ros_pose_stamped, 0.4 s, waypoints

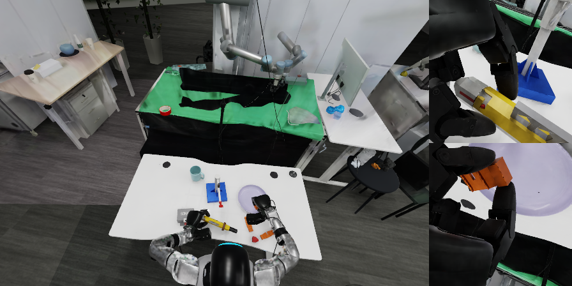R 360 -196 95, 11 2 -99, 83 54 10, 23, tips -9 70 130, -8 102 129, -48 45 62. L 279 92 78, 26 -52 -81, -87 23 -43, 27, tips 5 -71 131, 6 -103 130, -40 -46 63. Camera -86 56 1163, 66 2 -75, 5 -100 2
right_pose: {position: {x: 0.3600, y: -0.1957, z: 0.0947}, orientation: {x: 0.477, y: 0.877, z: 0.036, w: 0.044}}
right_gripper: {position: 0.0228}
right_thumb: {thumb_x: -0.0092, thumb_y: 0.0696, thumb_z: 0.1304}
right_index: {index_x: -0.0076, index_y: 0.1018, index_z: 0.1285}
right_middle: {middle_x: -0.0477, middle_y: 0.0455, middle_z: 0.0624}
left_pose: {position: {x: 0.2787, y: 0.0922, z: 0.0776}, orientation: {x: 0.538, y: -0.784, z: 0.306, w: 0.042}}
left_gripper: {position: 0.0272}
left_thumb: {thumb_x: 0.0053, thumb_y: -0.0712, thumb_z: 0.1309}
left_index: {index_x: 0.0060, index_y: -0.1030, index_z: 0.1302}
left_middle: {middle_x: -0.0401, middle_y: -0.0463, middle_z: 0.0630}

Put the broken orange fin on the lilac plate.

right_pose: {position: {x: 0.3902, y: -0.1917, z: 0.0599}, orientation: {x: 0.567, y: 0.818, z: -0.017, w: 0.097}}
right_gripper: {position: 0.0000}
right_thumb: {thumb_x: -0.0092, thumb_y: 0.0694, thumb_z: 0.1304}
right_index: {index_x: -0.0077, index_y: 0.1020, index_z: 0.1286}
left_pose: {position: {x: 0.2789, y: 0.0923, z: 0.0778}, orientation: {x: 0.538, y: -0.785, z: 0.306, w: 0.041}}
left_gripper: {position: 0.0002}
left_thumb: {thumb_x: 0.0053, thumb_y: -0.0720, thumb_z: 0.1304}
left_index: {index_x: 0.0059, index_y: -0.1037, index_z: 0.1304}
